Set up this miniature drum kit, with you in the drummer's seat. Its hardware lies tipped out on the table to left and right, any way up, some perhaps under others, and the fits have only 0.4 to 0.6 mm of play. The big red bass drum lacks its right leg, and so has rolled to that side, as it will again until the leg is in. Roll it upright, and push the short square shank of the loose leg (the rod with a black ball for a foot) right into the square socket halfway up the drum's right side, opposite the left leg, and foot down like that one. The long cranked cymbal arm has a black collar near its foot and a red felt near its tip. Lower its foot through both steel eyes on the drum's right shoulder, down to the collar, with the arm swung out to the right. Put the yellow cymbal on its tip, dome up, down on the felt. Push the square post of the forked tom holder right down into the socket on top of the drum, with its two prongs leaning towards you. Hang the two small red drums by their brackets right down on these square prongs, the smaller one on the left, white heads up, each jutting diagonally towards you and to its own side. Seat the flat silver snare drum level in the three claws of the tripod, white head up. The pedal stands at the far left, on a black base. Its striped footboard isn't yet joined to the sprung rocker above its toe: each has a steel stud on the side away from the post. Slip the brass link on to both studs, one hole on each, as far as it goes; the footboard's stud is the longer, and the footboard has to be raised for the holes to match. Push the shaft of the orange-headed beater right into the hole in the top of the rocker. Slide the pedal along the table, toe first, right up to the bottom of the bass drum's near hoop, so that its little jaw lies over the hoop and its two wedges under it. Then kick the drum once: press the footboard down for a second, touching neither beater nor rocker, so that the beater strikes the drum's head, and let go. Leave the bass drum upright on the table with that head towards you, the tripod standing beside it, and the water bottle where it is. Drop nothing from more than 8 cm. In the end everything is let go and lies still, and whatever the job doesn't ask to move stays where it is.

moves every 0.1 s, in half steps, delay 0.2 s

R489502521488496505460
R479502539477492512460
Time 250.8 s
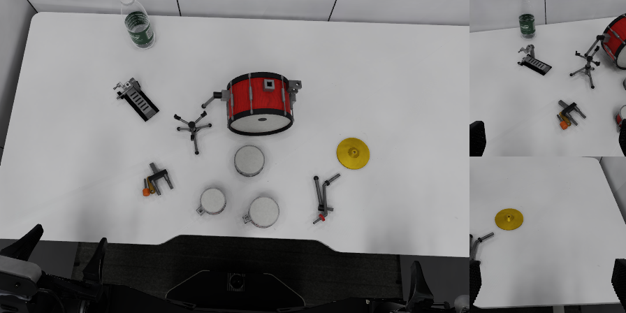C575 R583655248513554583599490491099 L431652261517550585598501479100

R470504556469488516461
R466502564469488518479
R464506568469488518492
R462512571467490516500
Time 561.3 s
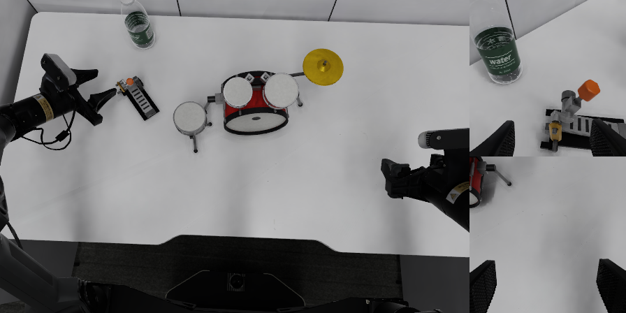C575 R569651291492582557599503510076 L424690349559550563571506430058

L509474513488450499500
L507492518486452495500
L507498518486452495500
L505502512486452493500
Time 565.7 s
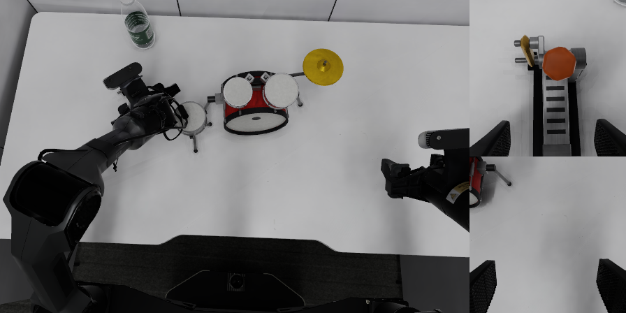C575 R569651291492582557599503510076 L441706342466582545582502558062

L494516524
L495512522504502500500
L495512522
L495510520
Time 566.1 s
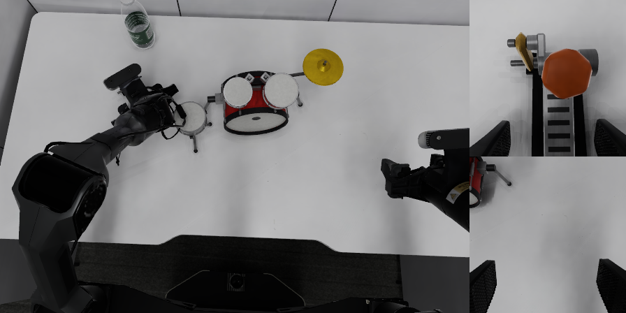C575 R569651291492582557599503510076 L439711344466583545581502558062

L495510520
L495510520
L495510520
L495506518
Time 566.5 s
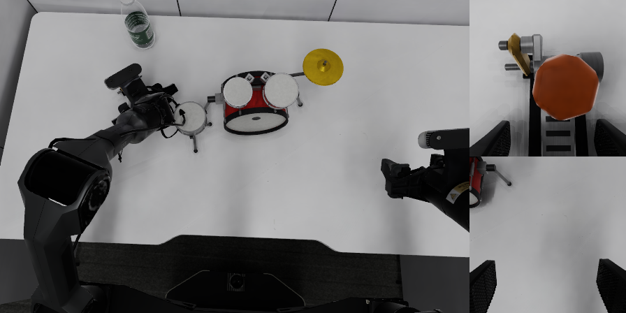C575 R569651291492582557599503510076 L438714346465582545581503558062

L497500514
L499498512
L501496512
L501496512
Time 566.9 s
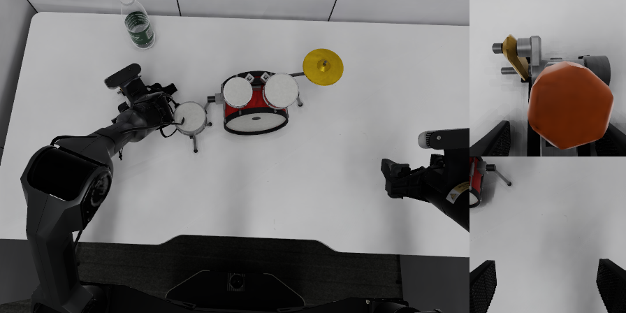C575 R569651291492582557599503510076 L438715347465582545581503558062

L501496510
L501496508
L500498506
hold
hold
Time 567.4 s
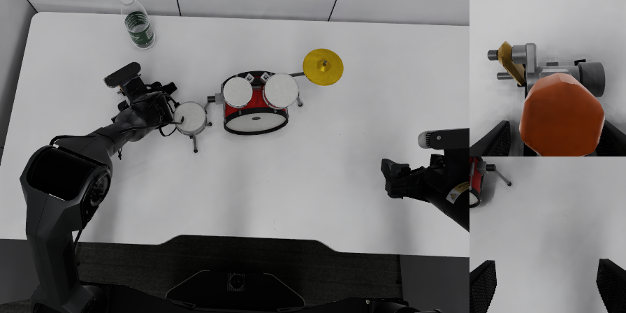C575 R569651291492582557599503510076 L438715348466582546582501557062

hold
hold
L500500498502498500460
L500500500502498500460
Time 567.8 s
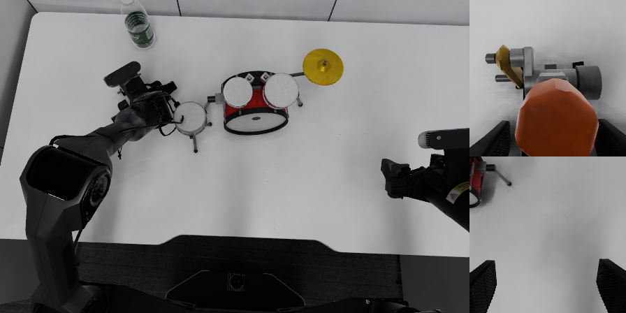C575 R569651291492582557599503510076 L438715348466582546582501557062

L500500498500500500460
L500500498500500500460
L500500498500500500460
L500500498500500500460
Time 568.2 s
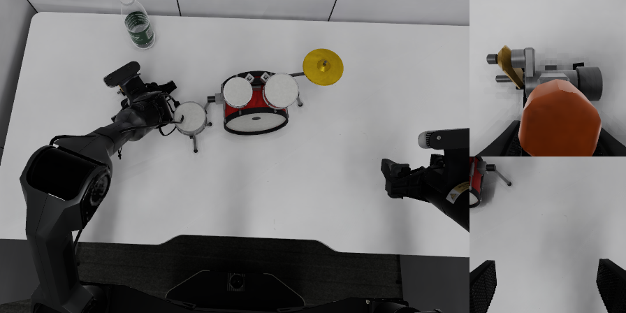C575 R569651291492582557599503510076 L438715348466582547581500558045

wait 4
L502468494
L505434490502502500490
L505398478506502500490
L506370470512502499490
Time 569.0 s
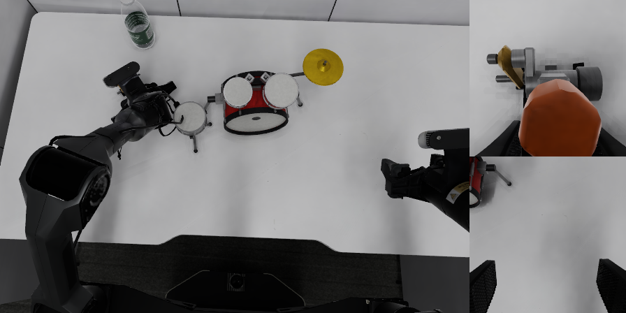C575 R569651291492582557599503510076 L438714348466582546581500558045

L503358456516502499490
L500358444518500497490
L496364432520500497490
L493368424520500495490
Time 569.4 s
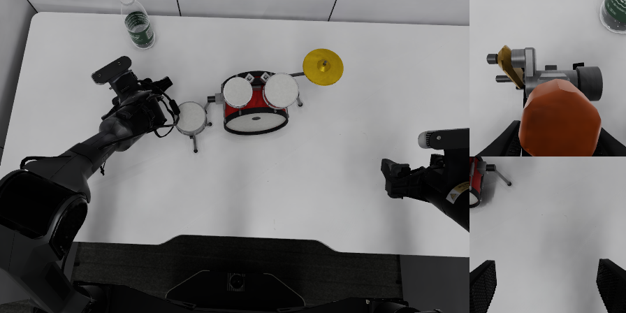C575 R569651291492582557599503510076 L439696342468579552582496557045

L486376415522500495490
L480382411522500493490
L488402411519502491490
L500418414518506493490
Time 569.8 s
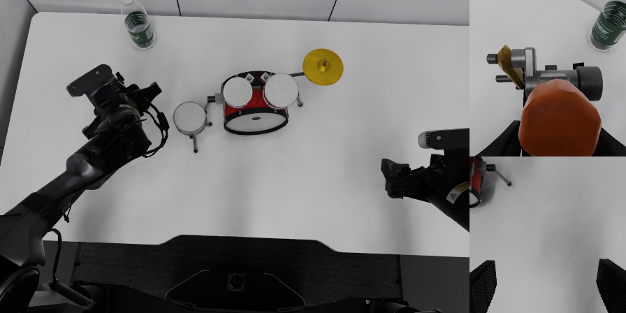C575 R569651291492582557599503510076 L437676329471574561583487554045

L534452432510516493490
L559478448504522496490
L564490464500522498490
L570498467498522498490
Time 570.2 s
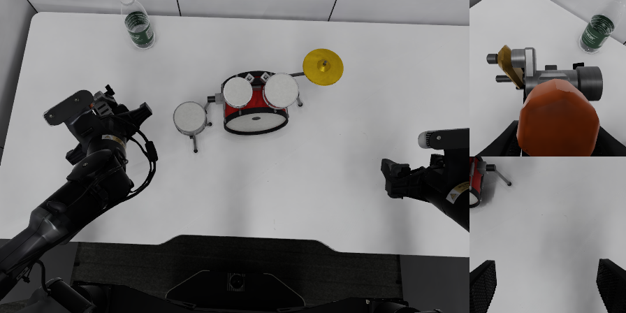C575 R569651291492582557599503510076 L439665316478570568585480548045

L572502467498522498490
L576504467498524500490
L557502476498518500490
L554506472496518502490
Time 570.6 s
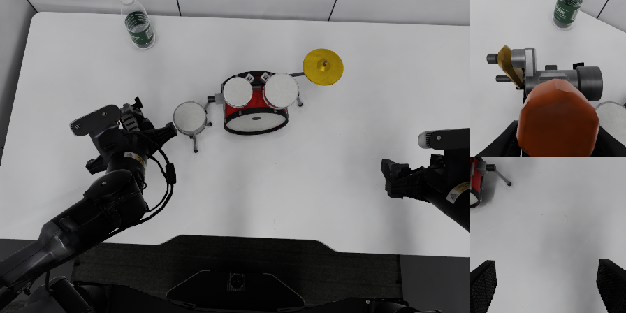C575 R569651291492582557599503510076 L451666310488571569591480536045

L560510466496522502490
L572512459496526502490
L556508468496518502490
L558508468496518502490
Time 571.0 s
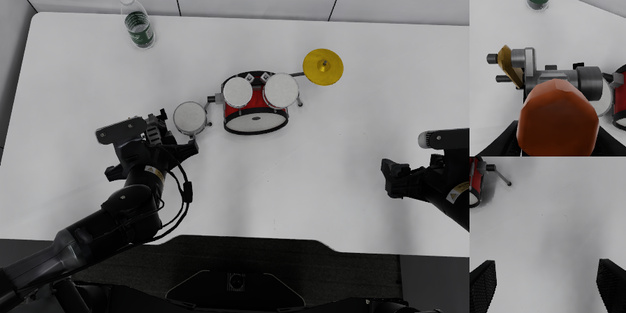C575 R569651291492582557599503510076 L462669305496573569595482524045

L564510464496520502490
L574512459496522502490
L552504473498514500490
L557508486498510502490
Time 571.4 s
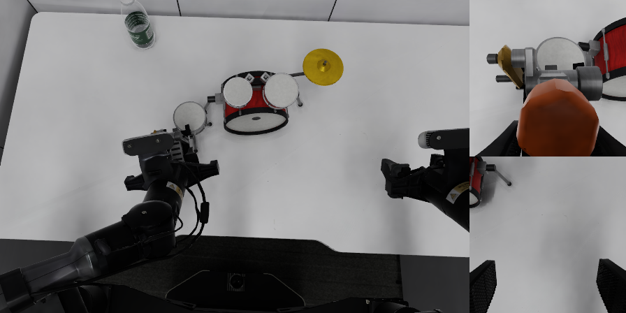C575 R569651291492582557599503510076 L471672299503575566598485513045

L568512496498508502490
L576516497496510502490
L577524507496506504490
L577530517496504504490
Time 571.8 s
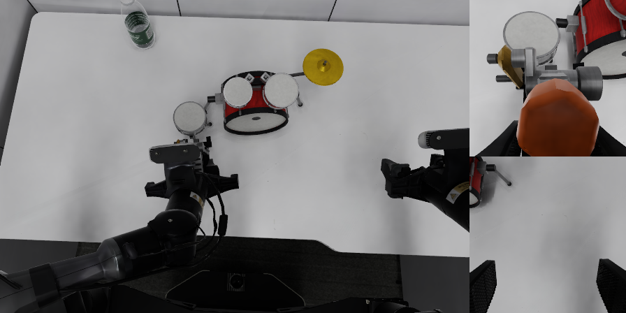C575 R569651291492582557599503510076 L480677296505577564599488506045

L580534523496502502490
L559520516
L555524516498500500490
L555532520498498500490
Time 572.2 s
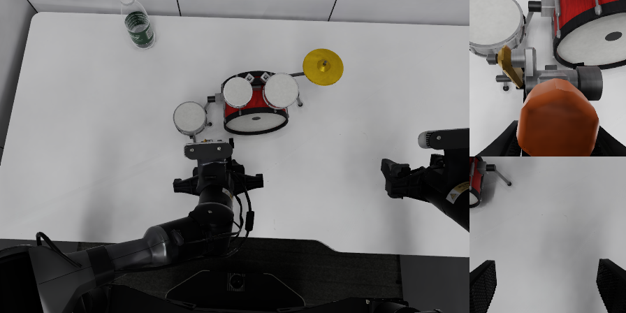C575 R569651291492582557599503510076 L491684298503579561600493504045

L564544524498498502490
L549530519
L545532519498498500490
L547538521498498500490
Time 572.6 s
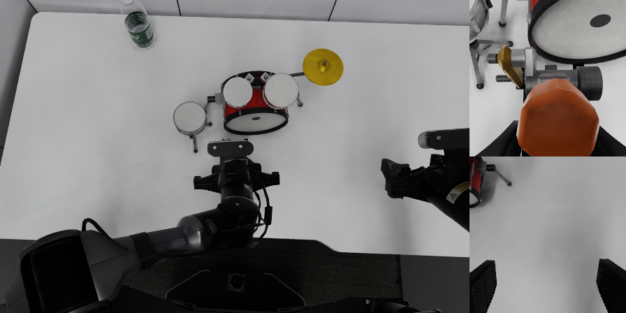C575 R569651291492582557599503510076 L498693301500580560600497505045

L550544523498498502490
L539530518
L531526514
L527520514500496498490
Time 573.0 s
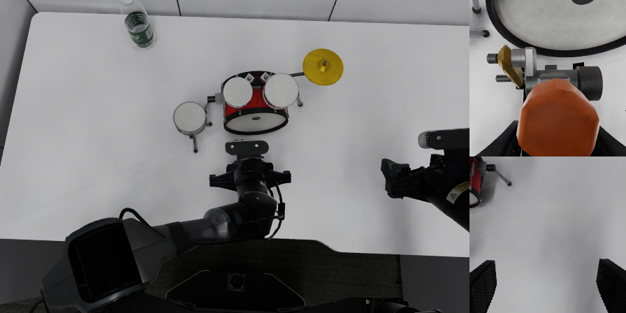C575 R569651291492582557599503510076 L505703303497582558600500505045

L525520514
L523514515
L521506511
L519502511
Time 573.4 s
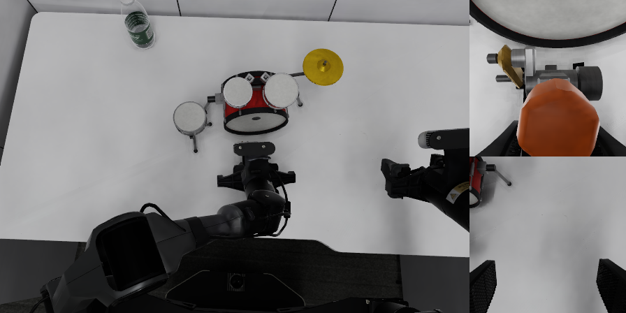C575 R569651291492582557599503510076 L507709304495582556600502506045

L517498511504500498490
L515498511
L515498511
L515498511
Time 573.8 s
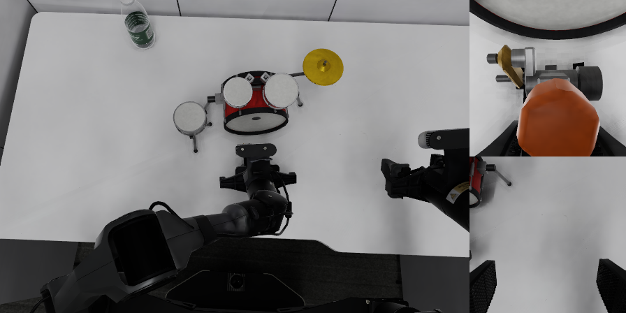C575 R569651291492582557599503510076 L508713304494583556600502507045

L515494511
L513492509
L510492507
L510492507
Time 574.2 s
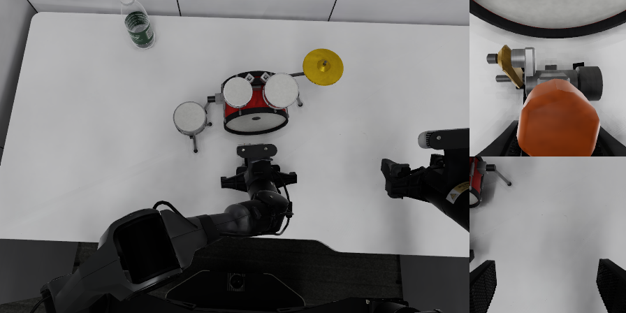C575 R569651291492582557599503510076 L509715305495582556600502507045

L510492507
L510492507
L508492505
L506492504
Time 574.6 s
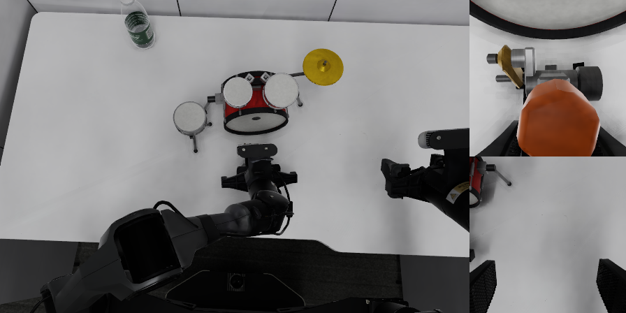C575 R569651291492582557599503510076 L509715305495582557600501507045

L502492502
L502492502
L500494502
L500494502
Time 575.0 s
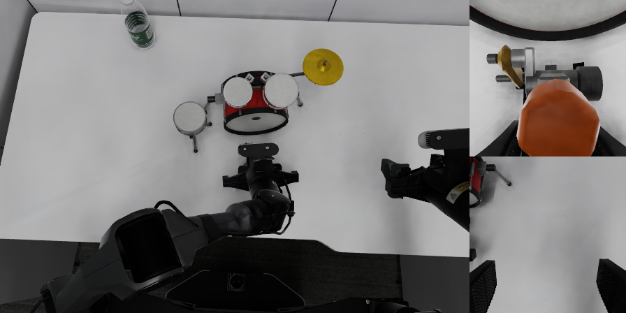C575 R569651291492582557599503510076 L510715305495582557600501507045

L500494502
L500496500
L500496500
L500496500
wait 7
L500502502
L500504506
L501508508
L499510508
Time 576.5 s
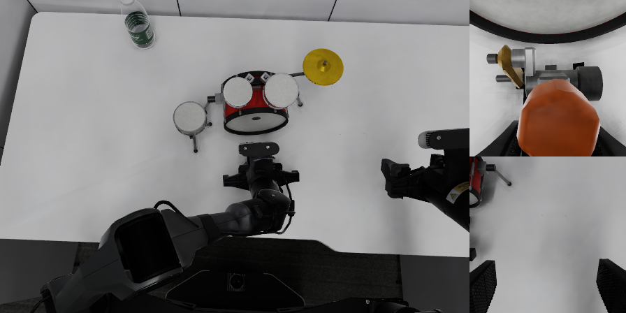C575 R569651291492582557599503510076 L510714306496582557600500507045

L497512512
L497512514
L497514516
L497512516
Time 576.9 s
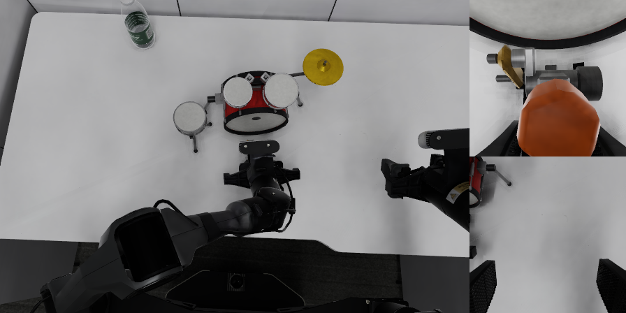C575 R569651291492582557599503510076 L510713307496582558600500508045

L497512514
L499512512
L501514508
L502514504
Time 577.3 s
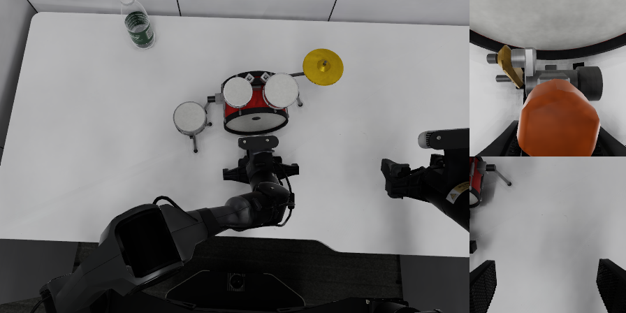C575 R569651291492582557599503510076 L510713309495581558600500508045

L502514500
L502514500
L500514500
L500514500
L500512500
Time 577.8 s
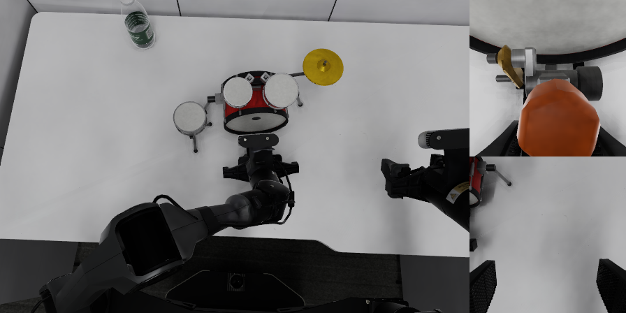C575 R569651291492582557599503510076 L510713310495581558600500508045

L502508498
L500504498
hold
hold
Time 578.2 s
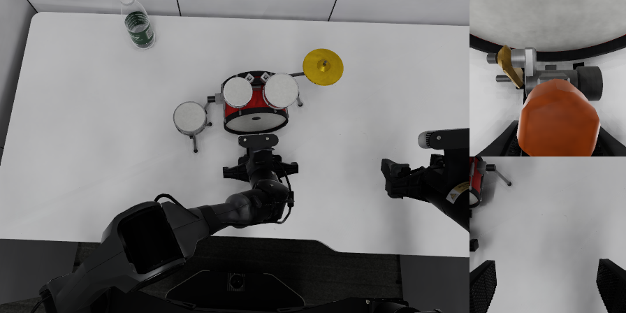C575 R569651291492582557599503510076 L510715310496582557600500507045

L498502498
L496502498
L496502502
L496502506
L496502506
L500500506
L502500506
L505500508
L502500506
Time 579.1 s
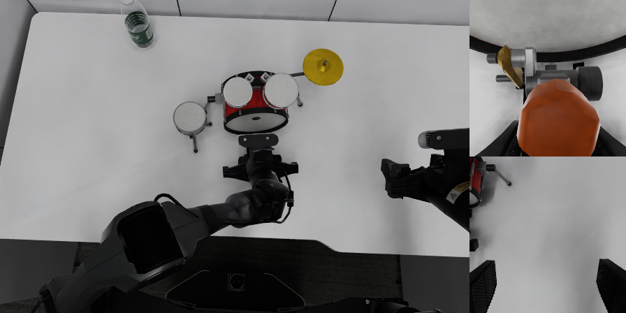C575 R569651291492582557599503510076 L510715311496582557600501507045

L502500504
L498500504
L496500504
L496500506
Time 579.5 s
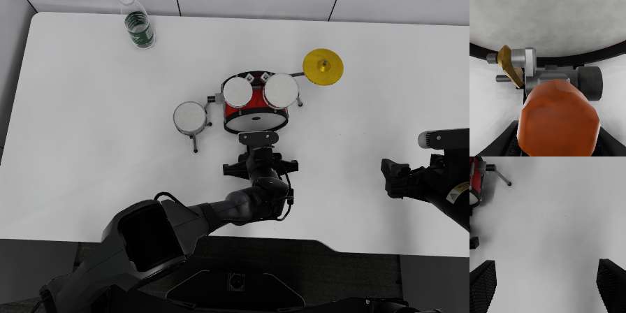C575 R569651291492582557599503510076 L510715312496582558600501506045

L499500508
L499500510
L499500514
L499500516
L499500516
L499500512
L499500508
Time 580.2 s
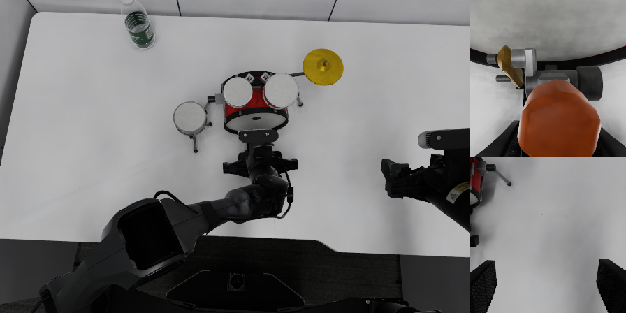C575 R569651291492582557599503510076 L510715313496582557600501506045

L500500506
L500500506
L498500506
L498500506
L498500504
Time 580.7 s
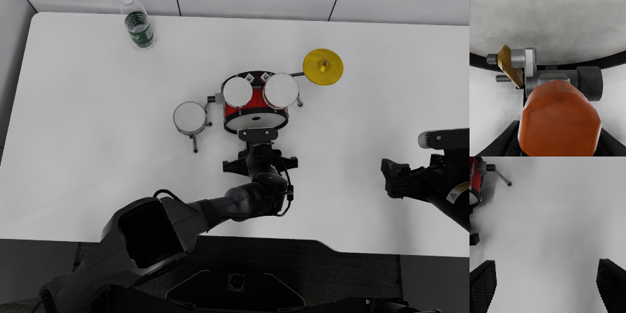C575 R569651291492582557599503510076 L510715313496582557600500507045

L498500504
L498500502
L498500500
L498500500500500500514
L498500500500500500509
L498500500500500500506
L497504492
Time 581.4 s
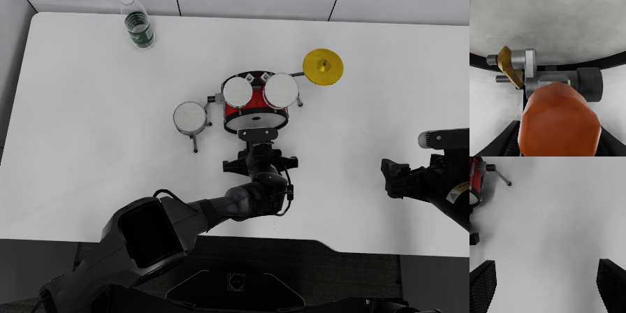C575 R569651291492582557599503510076 L510714314496582557600500507050

L501506486
L501504486
L501504488
L499488488504500502500
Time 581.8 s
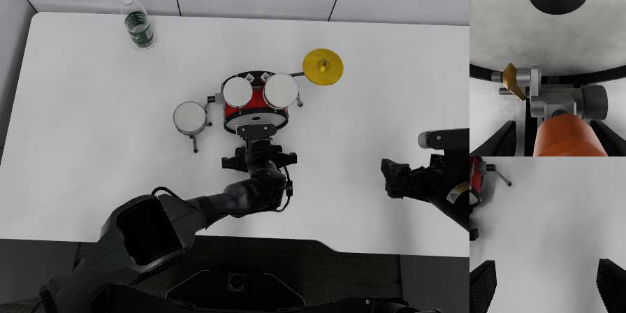C575 R569651291492582557599503510076 L510714315496582558600500507053

L497472488510500503500
L495460492514498503500
L492454499516496503500
L488468503512496503460
